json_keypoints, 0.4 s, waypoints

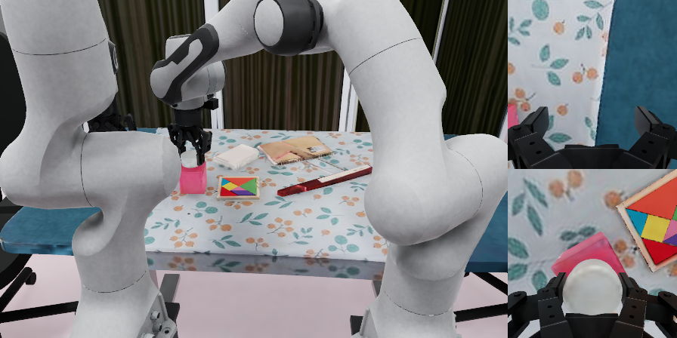R 512 238 99, 0 0 -100, -43 -90 0, 51. L 411 421 160, 0 0 -100, -10 99 0, 85. Camera -532 -42 643, 87 9 -48, 10 -100 -1
{"right": {"points": [512.7, 237.5, 219.3, 527.7, 269.7, 99.2, 496.9, 205.4, 99.3]}, "left": {"points": [411.1, 421.8, 280.4, 406.0, 473.6, 160.2, 416.5, 369.3, 160.6]}}

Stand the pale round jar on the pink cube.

{"right": {"points": [513.9, 237.0, 208.7, 520.3, 251.4, 88.7, 506.8, 223.1, 88.7]}, "left": {"points": [411.3, 421.9, 280.5, 406.2, 473.8, 160.3, 416.7, 369.3, 160.7]}}
